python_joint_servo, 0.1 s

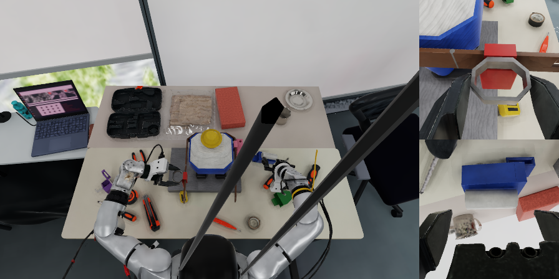R joints -88 -71 114 29 -52 -19 -5, 405 -266 79, 71 10 -69, 9 97 23, 81. L joints -64 70 -52 20 -54 4 -78, 306 113 166, 1 -86 -50, -100 -1 -1, 46. Camera -2 0 981, 49 -1 -87, -1 -100 0
right.servo_j([-1.543, -1.244, 1.986, 0.507, -0.902, -0.325, -0.094])
right.gripper.move(0.081)
left.servo_j([-1.123, 1.215, -0.910, 0.352, -0.947, 0.067, -1.359])
left.gripper.move(0.046)

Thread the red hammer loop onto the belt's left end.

right.gripper.move(0.082)
left.servo_j([-1.165, 1.157, -0.918, 0.447, -0.915, 0.057, -1.395])
left.gripper.move(0.001)
